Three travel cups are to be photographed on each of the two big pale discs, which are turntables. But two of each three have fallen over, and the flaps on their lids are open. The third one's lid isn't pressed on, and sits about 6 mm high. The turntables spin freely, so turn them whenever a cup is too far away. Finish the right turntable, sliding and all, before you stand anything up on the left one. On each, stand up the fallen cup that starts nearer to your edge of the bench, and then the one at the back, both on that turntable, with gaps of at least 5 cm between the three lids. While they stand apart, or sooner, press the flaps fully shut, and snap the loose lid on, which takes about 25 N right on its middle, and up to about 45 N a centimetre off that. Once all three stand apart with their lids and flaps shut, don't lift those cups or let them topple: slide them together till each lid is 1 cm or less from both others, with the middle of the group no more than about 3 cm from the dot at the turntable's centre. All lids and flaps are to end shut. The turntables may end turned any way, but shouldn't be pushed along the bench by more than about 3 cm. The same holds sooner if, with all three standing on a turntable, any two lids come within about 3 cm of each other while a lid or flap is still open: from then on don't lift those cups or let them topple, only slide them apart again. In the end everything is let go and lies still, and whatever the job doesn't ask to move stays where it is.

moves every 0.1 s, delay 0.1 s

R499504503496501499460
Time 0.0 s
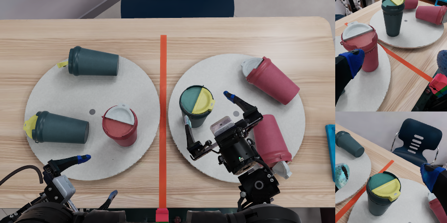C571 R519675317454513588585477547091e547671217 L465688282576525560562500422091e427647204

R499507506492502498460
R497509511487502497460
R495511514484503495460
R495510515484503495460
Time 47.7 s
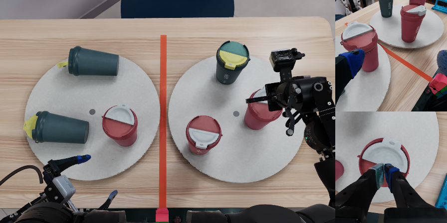C571 R562696329494593536599500516000e580652258 L465688282576525560562500422091e427647204

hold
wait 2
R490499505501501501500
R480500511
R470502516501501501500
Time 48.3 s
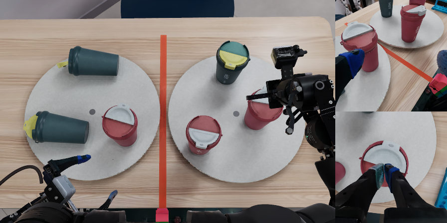C571 R561694330494593537599500514000e579652259 L465688282576525560562500422091e427647204

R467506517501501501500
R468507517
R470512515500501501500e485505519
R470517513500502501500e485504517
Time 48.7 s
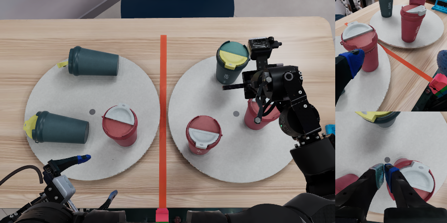C571 R548696337494592539599502512000e572657267 L465688282576525560562500422091e427647204

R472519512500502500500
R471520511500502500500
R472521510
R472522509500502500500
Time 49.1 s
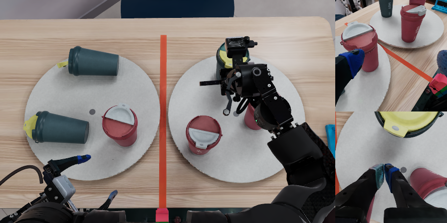C571 R537704342494592539600503509000e565660273 L465688282576525560562500422091e427647204

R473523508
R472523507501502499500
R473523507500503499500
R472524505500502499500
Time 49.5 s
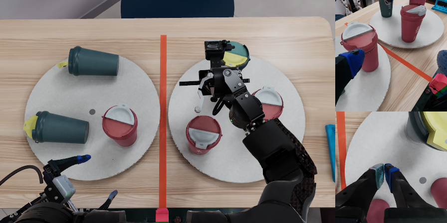C571 R525713345495592540600503505000e555663277 L465688282576525560562500422091e427647204

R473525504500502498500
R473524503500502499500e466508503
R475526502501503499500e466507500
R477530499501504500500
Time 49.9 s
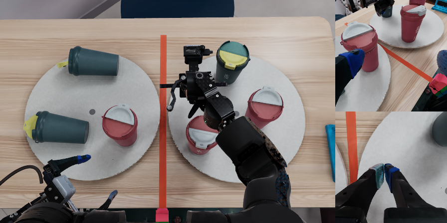C571 R514722348498591541600501502000e543666280 L465688282576525560562500422091e427647204

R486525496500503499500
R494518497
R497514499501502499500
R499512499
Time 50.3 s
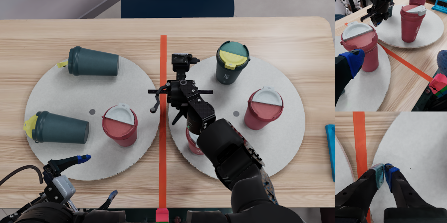C571 R509730347500591543600501499000e534667280 L465688282576525560562500422091e427647204

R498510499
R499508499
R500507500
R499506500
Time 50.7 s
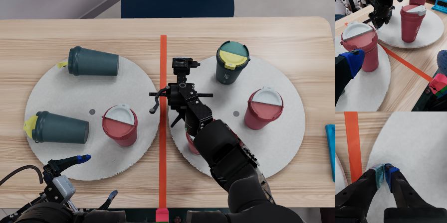C571 R509734347501590543600499498000e532667280 L465688282576525560562500422091e427647204

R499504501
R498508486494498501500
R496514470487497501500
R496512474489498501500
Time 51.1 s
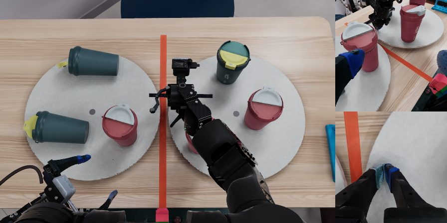C571 R508735346500592540600500499000e531667280 L465688282576525560562500422091e427647204

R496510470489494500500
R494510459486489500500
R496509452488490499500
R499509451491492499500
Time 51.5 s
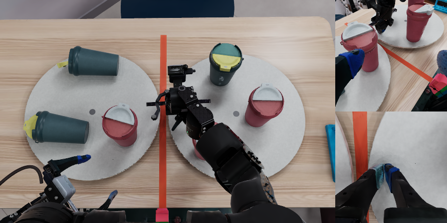C571 R506735337496596529600502508000e535669277 L465688282576525560562500422091e427647204

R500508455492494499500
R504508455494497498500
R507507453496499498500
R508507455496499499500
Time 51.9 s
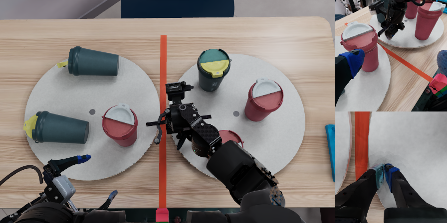C571 R506735323496597524599501513000e543673270 L465688282576525560562500422091e427647204

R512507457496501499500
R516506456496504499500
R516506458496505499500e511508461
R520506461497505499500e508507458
